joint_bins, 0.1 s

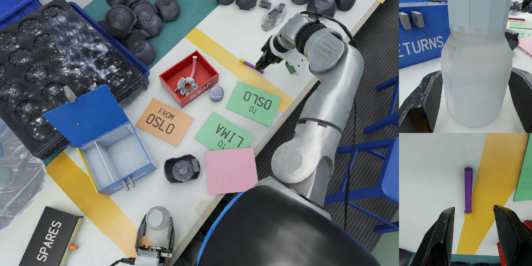R joints -61 -93 102 37 -95 -27 -44, 196 -440 52, 27 2 -96, -3 100 1, 35. L joints -16 65 -84 12 -38 -68 -5, 177 79 38, 50 -87 -3, -87 -50 0, 55. Camera 102 10 690, 18 -25 -95, -82 -57 0

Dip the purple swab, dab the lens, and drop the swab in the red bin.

128 128 129 128 128 128 128 107 128 128 128 128 128 128 128 124
